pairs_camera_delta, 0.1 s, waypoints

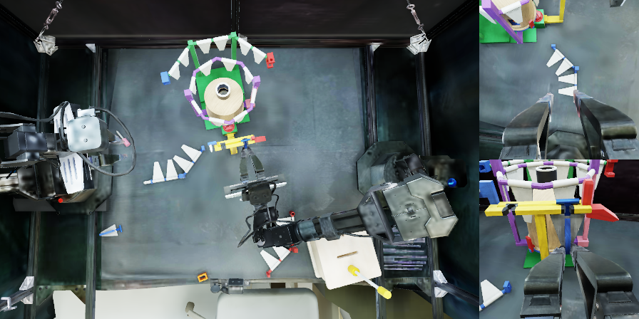R 18 -21 705, -21 -96 20, 98 -21 4, 5. L -242 -21 557, 50 -2 87, 21 97 -10, 21. Camera 857, 2 -9 -100

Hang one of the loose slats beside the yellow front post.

R: position x=-1 y=-1 z=-4 rotation rx=+0.3 ry=-0.6 rz=-0.7 grip=-5 | L: position x=+1 y=+0 z=+0 rotation rx=+0.2 ry=-0.5 rz=-0.3 grip=+1
